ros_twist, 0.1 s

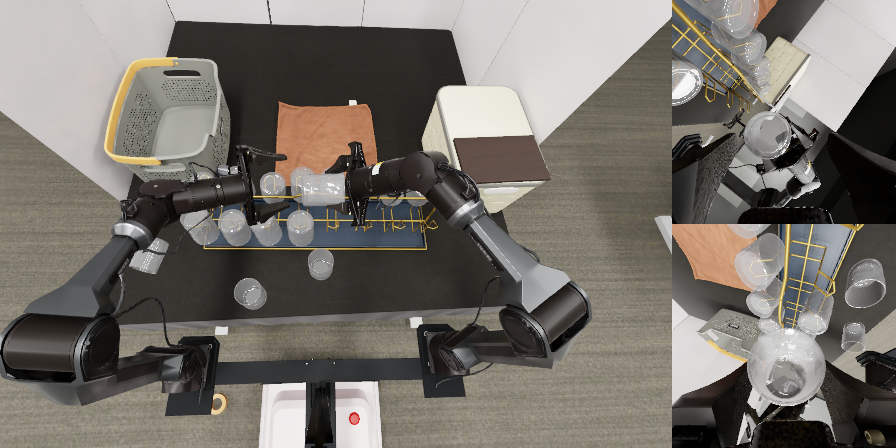R 321 -35 296, 29 62 -73, -93 0 -36, 65. L 333 72 311, 32 -91 -25, 59 -2 81, 97. Camera 0 0 850, 40 -6 -92, -5 -100 4

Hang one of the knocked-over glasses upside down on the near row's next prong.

right_twist: {linear: {x: 0.000, y: 0.000, z: 0.000}, angular: {x: -0.04, y: 0.01, z: 0.04}}
right_gripper: {position: 0.054}
left_twist: {linear: {x: 0.000, y: 0.000, z: 0.000}, angular: {x: 0.00, y: 0.00, z: 0.00}}
left_gripper: {position: 0.098}
